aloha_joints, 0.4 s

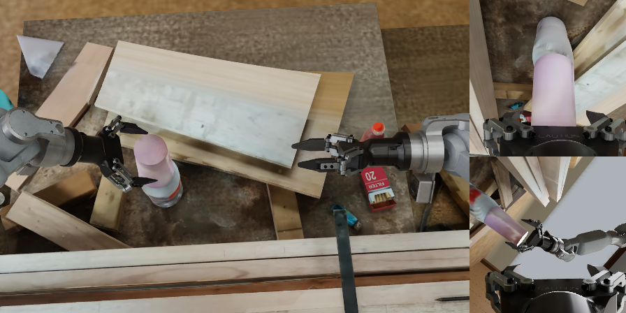R joints 17 28 -78 84 -75 16 66, 451 -98 366, 3 100 -2, -62 3 78, 101. L joints 131 41 -67 -84 108 7 -43, 512 161 234, 12 -70 -71, 98 17 -1, 101. Camera 111 25 1297, 35 -2 -94, -6 -100 0
[2.294, 0.709, -1.177, -1.464, 1.888, 0.120, -0.758, 1.00, 0.303, 0.486, -1.354, 1.459, -1.301, 0.287, 1.153, 1.00]

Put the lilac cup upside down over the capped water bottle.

[2.235, 0.659, -1.163, -1.474, 1.901, 0.106, -0.816, 1.00, 0.303, 0.486, -1.354, 1.459, -1.301, 0.287, 1.153, 1.00]
